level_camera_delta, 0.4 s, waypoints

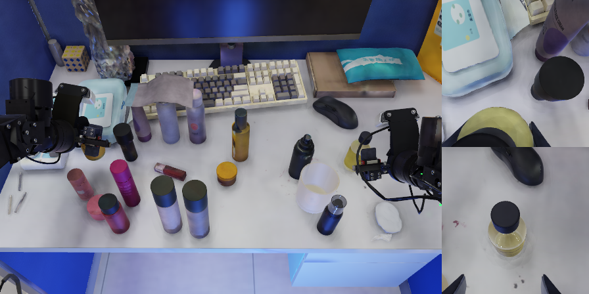R 313 595 422, -10 70 71, 99 1 14, 57. L -285 593 476, 17 77 62, 97 -1 -25, 45. Camera 710, -1 80 60, 100 1 0

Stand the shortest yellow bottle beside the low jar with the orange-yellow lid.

R500500500500500500501 L544470476500506500455
